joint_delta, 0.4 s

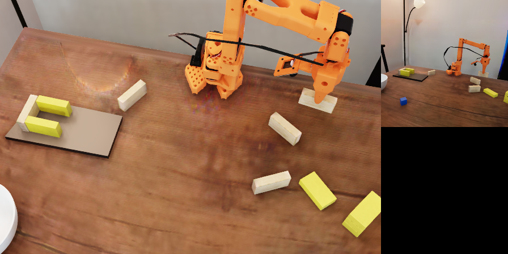R joints -85 -1 13 75 90, 12 195 64, 3 2 -100, 99 -16 2, 14. Camera 529 74 700, -52 -11 -84, -21 98 0

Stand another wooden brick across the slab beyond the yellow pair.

R827552385552640486
